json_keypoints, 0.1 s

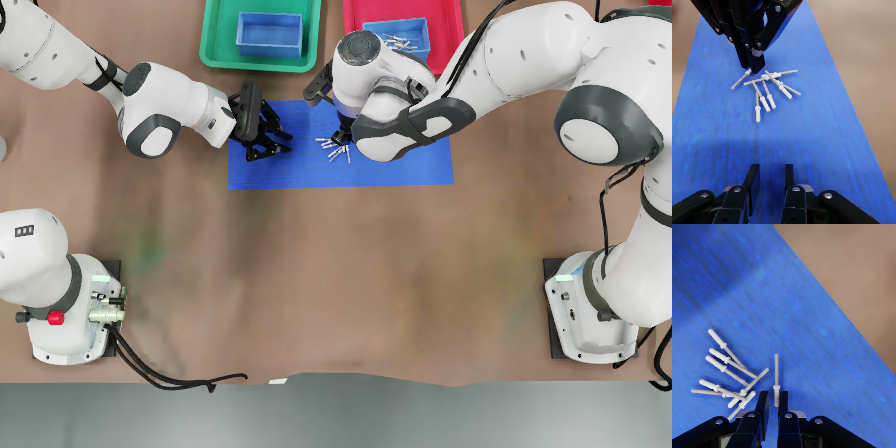R 329 -47 21, -3 0 -100, 79 -62 -3, 12. L 313 104 17, -7 -69 -72, -99 11 0, 24. Camera -158 -23 1257, 23 1 -97, 0 -100 -1
{"right": {"points": [333.0, -47.4, 141.2, 316.5, -37.1, 21.7, 342.0, -57.1, 20.8]}, "left": {"points": [322.1, 187.0, 103.3, 291.5, 106.1, 17.2, 335.3, 101.5, 17.3]}}

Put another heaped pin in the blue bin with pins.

{"right": {"points": [333.6, -45.3, 136.5, 320.9, -35.1, 16.5, 346.6, -55.8, 16.6]}, "left": {"points": [323.1, 187.3, 101.6, 292.1, 106.8, 15.3, 336.2, 102.2, 15.1]}}
